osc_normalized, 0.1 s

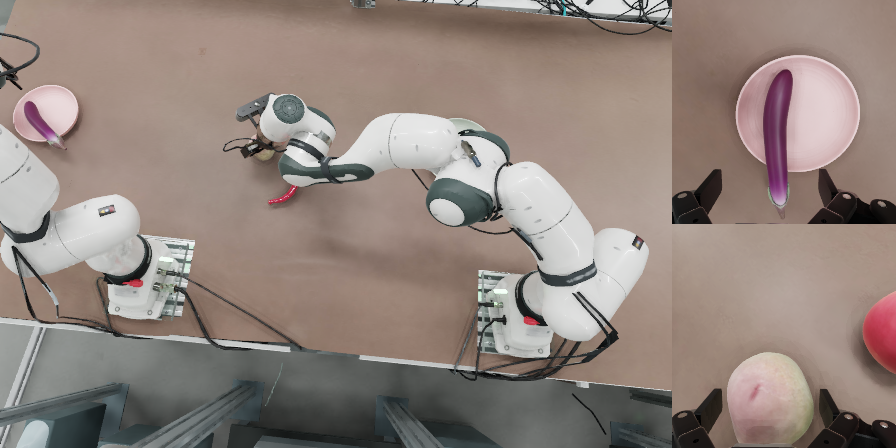R 383 251 29, 16 37 -91, 65 -74 -18, 89. L 404 951 153, -12 -13 -98, 76 -65 -1, 89. Camera -141 -15 1136, 26 2 -96, 9 -100 1

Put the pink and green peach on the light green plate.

[0.003, 0.005, -0.014, 0.000, 0.000, 0.000, -0.91, 0.000, 0.000, 0.000, 0.000, 0.000, 0.000, -0.99]
